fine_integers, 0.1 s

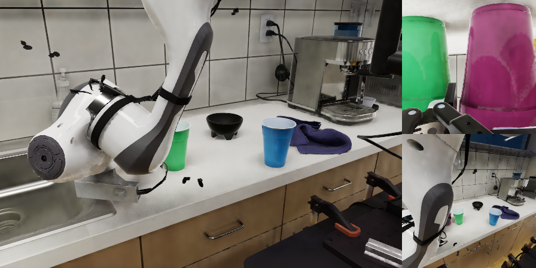R 584 312 77, 68 -65 -33, 69 73 -3, 81. Camera -131 572 385, 79 -50 -35, -54 -84 0
58383,31199,7688,6963,18100,-5356,8068

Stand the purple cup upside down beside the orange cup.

59388,31670,9077,6801,18115,-4915,8095
